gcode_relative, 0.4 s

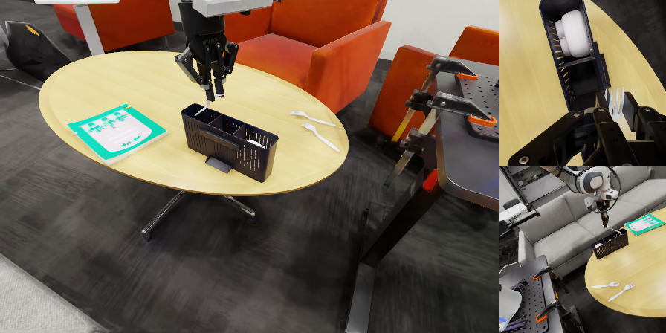R 624 230 203, -14 6 -99, 34 94 1, 22. Camera 358 622 453, 29 -65 -70, -90 -44 3

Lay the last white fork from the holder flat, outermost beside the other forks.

G91 G1 X-13.9 Y-50.9 Z21.4 A-2.2 B-5.5 C-22.2 S0.0
